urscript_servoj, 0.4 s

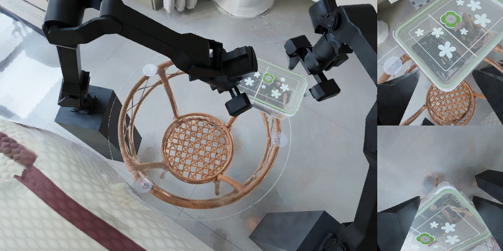R joints -43 136 122 -77 -2 74, 366 -126 64, -4 3 -100, -62 -78 0, 86. L joints 12 109 71 -20 -12 -18, 259 20 59, 44 -33 -83, -62 -78 -1, 86. Camera -114 -41 721, 29 17 -94, 51 -86 0
servoj([-0.7419, 2.3672, 2.1207, -1.3421, -0.0412, 1.2946]) # right
rq_move(1) # right
servoj([0.2018, 1.9098, 1.2332, -0.3483, -0.2153, -0.3196]) # left
rq_move(0) # left

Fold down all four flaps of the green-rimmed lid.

servoj([-0.7787, 2.4028, 2.2058, -1.3842, -0.0270, 1.2317]) # right
rq_move(0) # right
servoj([0.1982, 1.9471, 1.3114, -0.3959, -0.2312, -0.3461]) # left
rq_move(1) # left
